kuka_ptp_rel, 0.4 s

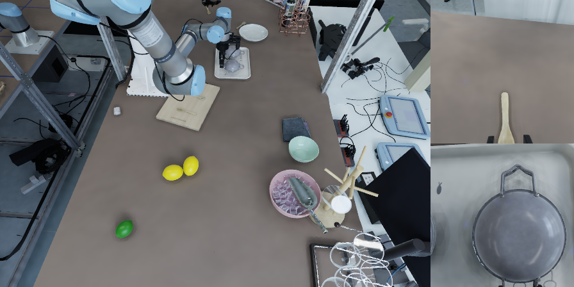R joints 22 -28 68 -89 104 74, 389 113 47, -1 0 -100, -1 -100 0, 36. L joints -37 -73 -112 -81 -100 -152, 274 752 75, -18 69 -70, 97 25 0, 32. Camera 413 -1129 1003, -3 57 -82, 100 6 1

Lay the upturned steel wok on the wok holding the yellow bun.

R: PTP_REL {A1 -0.01, A2 0.05, A3 0.00, A4 -0.01, A5 0.01, A6 -0.01}
R: GRIP(47.9)
L: GRIP(31.6)
